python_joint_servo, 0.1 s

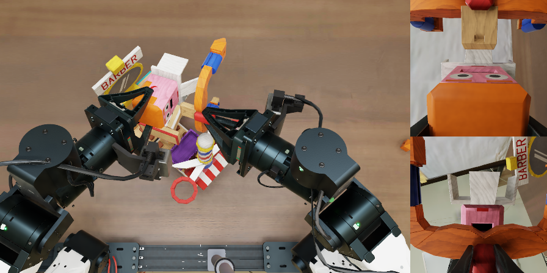R joints 39 50 60 -21 -14 102, 218 -16 391, 59 79 -18, -30 0 -95, 18. L joints -29 46 62 -30 9 82, 243 84 383, 76 -60 -25, -31 1 -95, 54. Camera 32 -2 896, 29 -1 -96, 0 -100 1
right.servo_j([0.680, 0.873, 1.056, -0.366, -0.246, 1.772])
right.gripper.move(0.018)
left.servo_j([-0.498, 0.809, 1.075, -0.523, 0.161, 1.424])
left.gripper.move(0.054)

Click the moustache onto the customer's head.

right.servo_j([0.700, 0.899, 1.056, -0.347, -0.223, 1.778])
right.gripper.move(0.002)
left.servo_j([-0.498, 0.809, 1.075, -0.523, 0.158, 1.424])
left.gripper.move(0.038)
